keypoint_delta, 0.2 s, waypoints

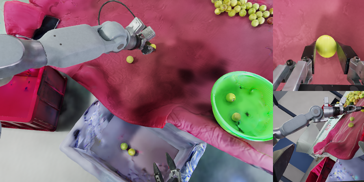R 69 717 26, -35 -17 92, 48 81 34, 101. L 62 839 515, 52 79 34, 55 0 -84, 31. Camera 1166, -1 94 34, 100 1 0

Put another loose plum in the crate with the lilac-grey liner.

R499500500500502501503500501 L489470461498500503506500493
